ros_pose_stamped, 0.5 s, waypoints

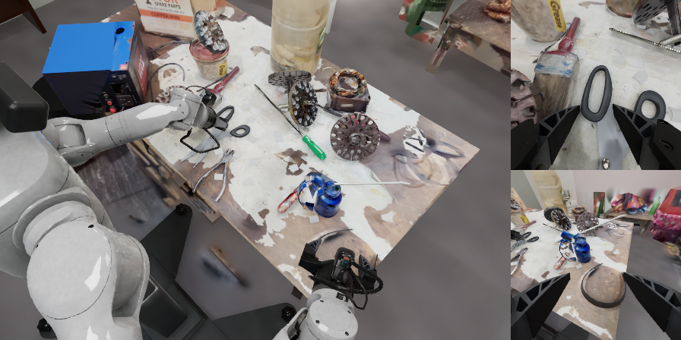R 364 -411 182, 76 31 -57, 37 -93 -1, 89. L 517 178 16, 54 18 -82, 31 -95 -1, 64. Camera 53 -459 942, 38 37 -85, 69 -72 -1
right_pose: {position: {x: 0.3636, y: -0.4110, z: 0.1816}, orientation: {x: -0.870, y: -0.163, z: -0.456, w: 0.092}}
right_gripper: {position: 0.0891}
left_pose: {position: {x: 0.5174, y: 0.1776, z: 0.0155}, orientation: {x: -0.943, y: -0.149, z: -0.295, w: 0.049}}
left_gripper: {position: 0.0643}

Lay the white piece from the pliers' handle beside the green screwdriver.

left_pose: {position: {x: 0.5042, y: 0.1625, z: 0.0635}, orientation: {x: -0.953, y: -0.098, z: -0.285, w: 0.040}}
left_gripper: {position: 0.0648}
